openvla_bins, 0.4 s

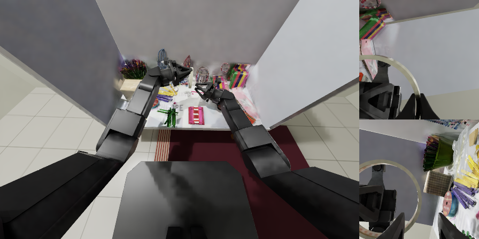R 97 -180 560, -88 -44 18, 4 32 95, 33. L 48 -233 477, 95 -28 13, 2 -36 -93, 5. Base. Camera 528, 0 -51 -86

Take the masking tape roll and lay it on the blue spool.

139 132 121 163 147 85 86 97 144 144 132 82 159 1 128 128 128
